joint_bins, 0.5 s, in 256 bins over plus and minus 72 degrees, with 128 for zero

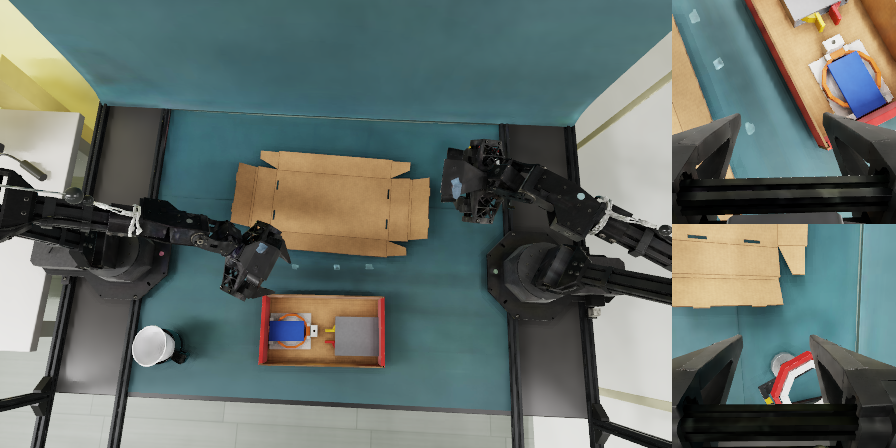R joints -30 -35 42 -7 57 -30, 154 -253 203, 32 33 -89, 94 -3 33, 51. L joints 2 -12 44 -37 27 54, -42 100 130, -25 -58 -78, -92 40 0, 64. Camera -151 -23 1026, 24 1 -97, 5 -100 0

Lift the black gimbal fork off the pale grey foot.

117 121 135 129 131 154 182 128 128 128 128 128 128 255
